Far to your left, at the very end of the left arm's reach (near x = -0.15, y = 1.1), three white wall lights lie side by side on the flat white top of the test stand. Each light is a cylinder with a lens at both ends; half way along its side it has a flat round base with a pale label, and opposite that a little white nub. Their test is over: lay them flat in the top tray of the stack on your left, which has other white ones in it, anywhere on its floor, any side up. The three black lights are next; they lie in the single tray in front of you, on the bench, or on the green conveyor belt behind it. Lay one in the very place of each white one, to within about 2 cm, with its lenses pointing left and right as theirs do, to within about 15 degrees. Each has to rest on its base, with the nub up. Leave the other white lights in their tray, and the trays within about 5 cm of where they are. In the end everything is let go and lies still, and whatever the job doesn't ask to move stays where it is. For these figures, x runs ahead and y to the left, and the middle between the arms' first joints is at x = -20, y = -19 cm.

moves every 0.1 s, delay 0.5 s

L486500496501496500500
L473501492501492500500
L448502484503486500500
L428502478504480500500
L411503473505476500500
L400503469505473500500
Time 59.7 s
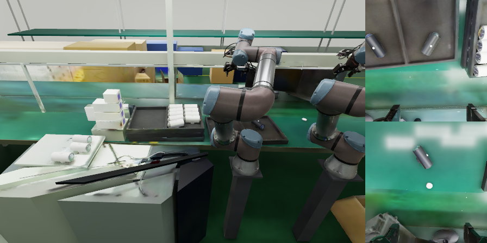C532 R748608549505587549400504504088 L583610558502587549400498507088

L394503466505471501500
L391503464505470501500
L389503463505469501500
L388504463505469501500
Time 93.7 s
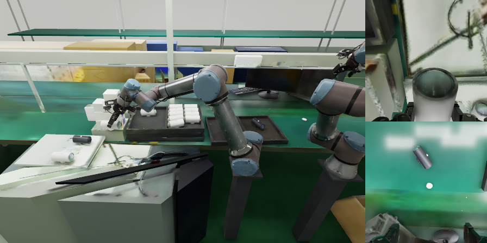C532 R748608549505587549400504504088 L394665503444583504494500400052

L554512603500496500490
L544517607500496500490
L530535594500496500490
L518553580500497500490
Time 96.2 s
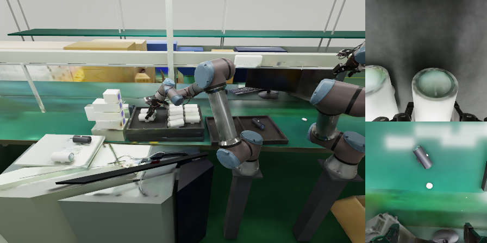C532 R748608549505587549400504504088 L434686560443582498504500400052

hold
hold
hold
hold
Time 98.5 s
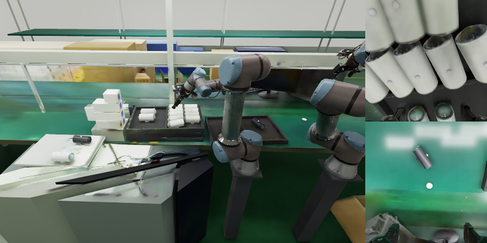C532 R748608549505587549400504504088 L488666562445582514476500403075

L617515501500521500500
L616516501500521500500
L616518501500521500500
L616519502500521500500
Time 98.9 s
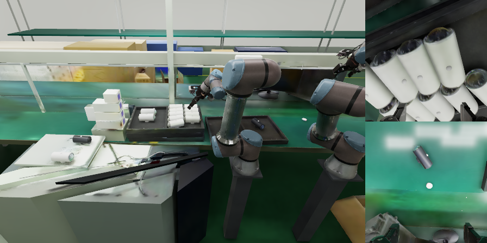C532 R748608549505587549400504504088 L517667563448582523460500408075

L616520502500521500500
L616520502500521500500
L616520501500522501500
L616520501500522501500
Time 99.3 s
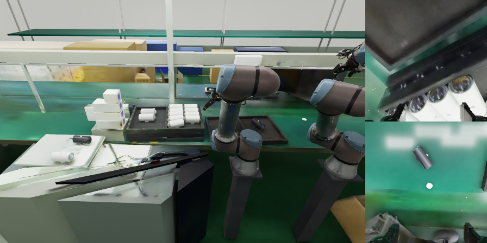C532 R748608549505587549400504504088 L545671564453582531445500416075

L617521501500522501500
L617522501500522500500
L617522501500522500500
L617522501500522500500
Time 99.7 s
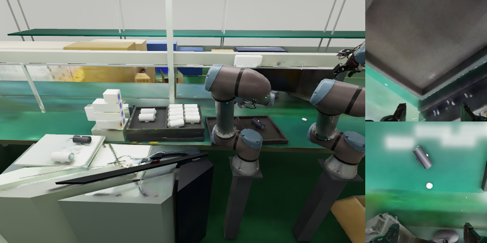C532 R748608549505587549400504504088 L573675565459582539431500427075

L614521501500522500500
L611521501500522500500
L594519501500520500500
L578517500500517500500
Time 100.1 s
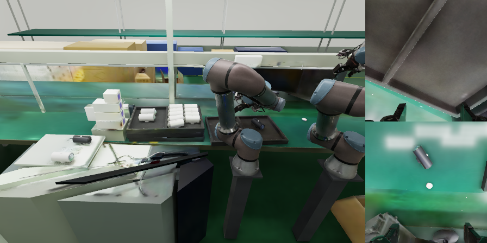C532 R748608549505587549400504504088 L601680565466582546419500441075

L553512500500512500500
L533508500500508500500
L518504500500504500500
L509502500
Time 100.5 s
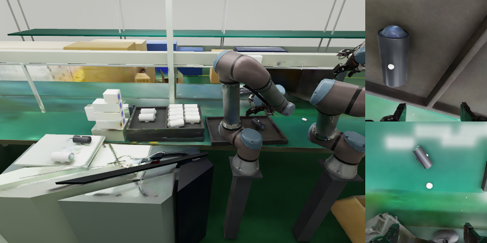C532 R748608549505587549400504504088 L628686566475582551410500457075

L504501500
L502500500
hold
hold
